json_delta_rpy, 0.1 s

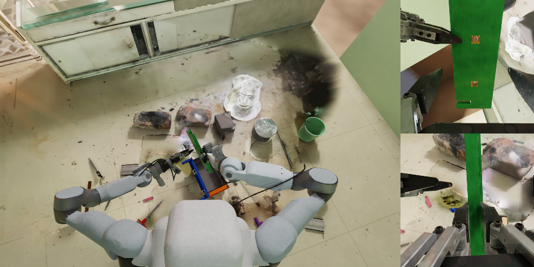R 449 -11 356, 52 42 -74, 55 -83 -8, 15. L 460 50 349, 55 -83 -8, 35 31 -89, 85. Camera 46 15 1509, 41 -2 -91, 0 -100 2

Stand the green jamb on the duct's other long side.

{"right": {"grip": 0.00}, "left": {"position": {"x": -1.5, "y": 2.3, "z": -0.1}, "grip": 0.85}}
